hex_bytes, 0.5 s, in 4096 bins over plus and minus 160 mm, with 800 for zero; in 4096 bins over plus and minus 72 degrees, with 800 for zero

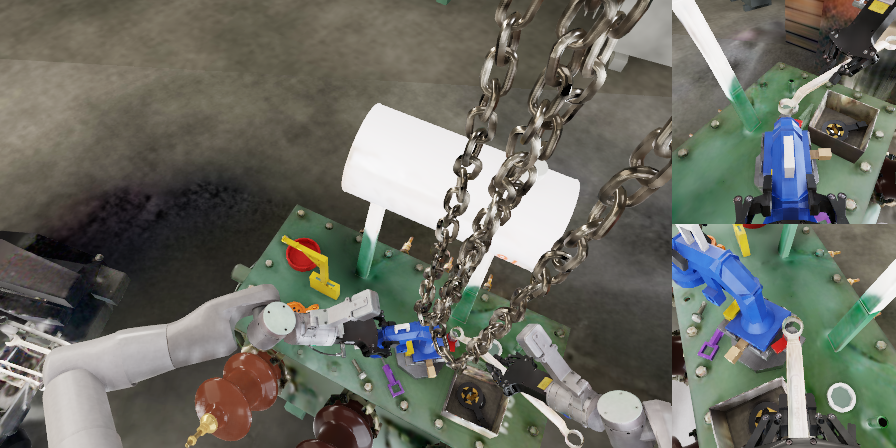R 318 956 251, -48 69 54, 74 0 67, 16. L 106 932 305, 86 49 11, 13 -1 -99, 32. Camera 1107, 0 86 52, 100 0 0

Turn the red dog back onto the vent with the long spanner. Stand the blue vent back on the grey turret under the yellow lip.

7DC7FD824800800800FFF83E7FE83F8007A280AFFF
